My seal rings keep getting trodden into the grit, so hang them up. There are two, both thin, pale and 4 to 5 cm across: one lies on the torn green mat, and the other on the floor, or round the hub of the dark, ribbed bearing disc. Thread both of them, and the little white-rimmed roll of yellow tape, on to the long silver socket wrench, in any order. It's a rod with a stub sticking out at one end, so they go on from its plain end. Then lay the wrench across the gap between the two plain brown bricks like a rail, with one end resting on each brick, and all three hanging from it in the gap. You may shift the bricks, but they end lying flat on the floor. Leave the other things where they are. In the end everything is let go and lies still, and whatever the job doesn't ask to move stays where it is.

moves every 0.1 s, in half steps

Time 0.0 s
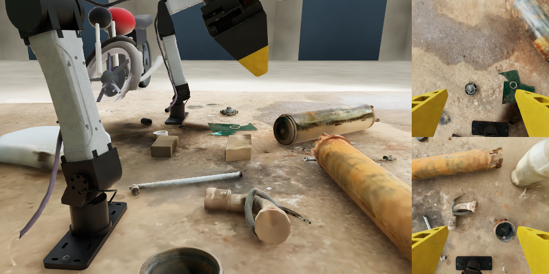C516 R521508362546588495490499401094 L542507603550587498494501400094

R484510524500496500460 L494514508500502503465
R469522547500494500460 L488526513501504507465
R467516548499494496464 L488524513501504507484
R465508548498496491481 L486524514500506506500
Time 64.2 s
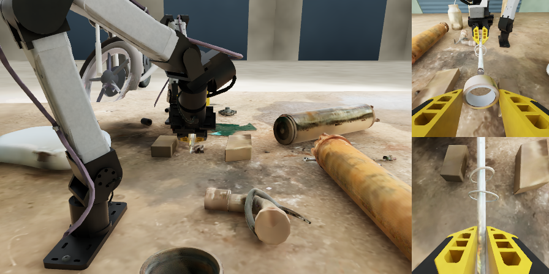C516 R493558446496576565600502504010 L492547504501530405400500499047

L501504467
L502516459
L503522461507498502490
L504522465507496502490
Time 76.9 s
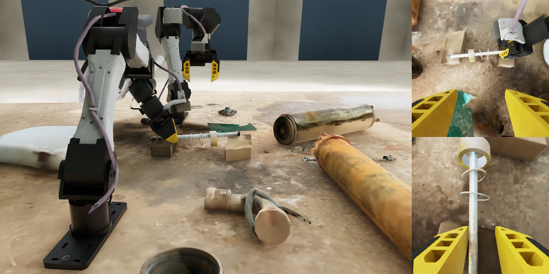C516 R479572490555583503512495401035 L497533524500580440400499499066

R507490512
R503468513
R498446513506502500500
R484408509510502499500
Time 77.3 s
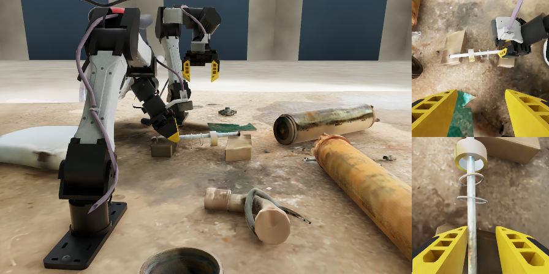C516 R481571489555583499511492401036 L497533524500580440400499499066

R471376506513500500500
R466354487520500499500
R461342473527498498500
R465364483530498498500
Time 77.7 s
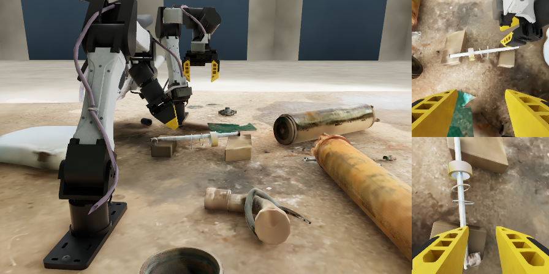C516 R481560483555583492508485401036 L497533524500580440400499499066

R466396500528496500500
R470440507520496499500
R471458509516494500500
R471458509516494500500
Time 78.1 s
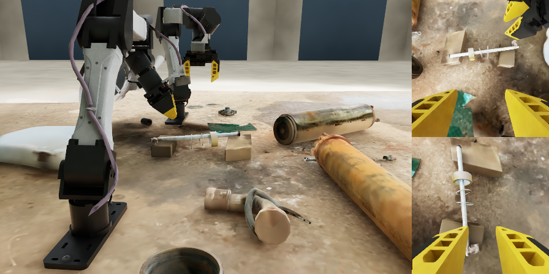C516 R480552481555583497508491401036 L497533524500580440400499499066

R471458509516494500500
R475460508513494500500
R488466505511498501500
R497480505507500499500
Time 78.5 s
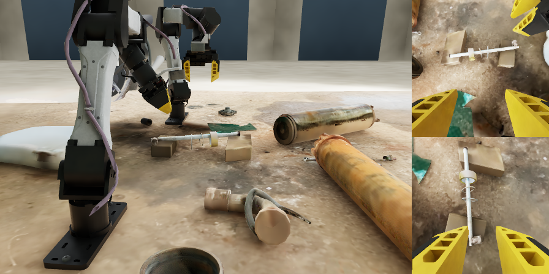C516 R476548482555583502510496401036 L497533524500580440400499499066

R498492504
R500496506
R501496504
R501496504
R501496504
R500496503
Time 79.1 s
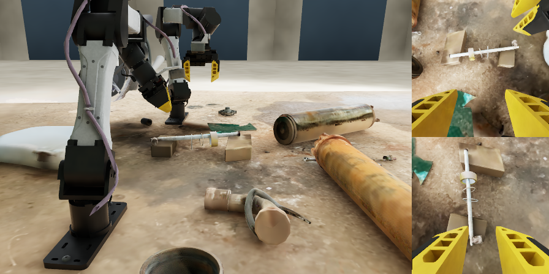C516 R476547482556583503510497401036 L497533524500580440400499499066

hold
hold
hold
hold
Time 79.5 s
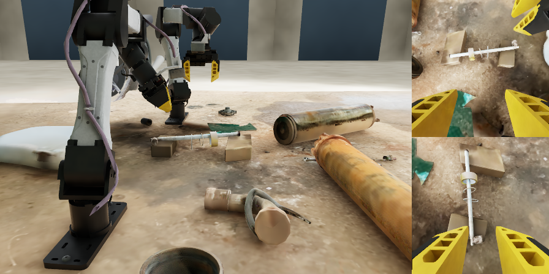C516 R476547482556583503510497401036 L497533524500580440400499499066

hold
hold
hold
hold
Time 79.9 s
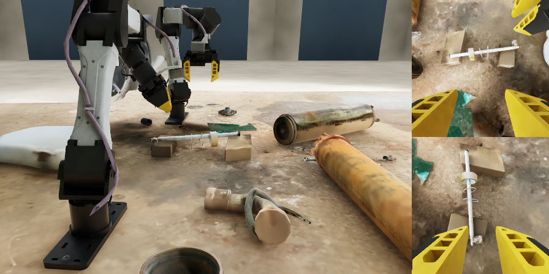C516 R476547482556583503510497401036 L497533524500580440400499499066

hold
hold
hold
hold
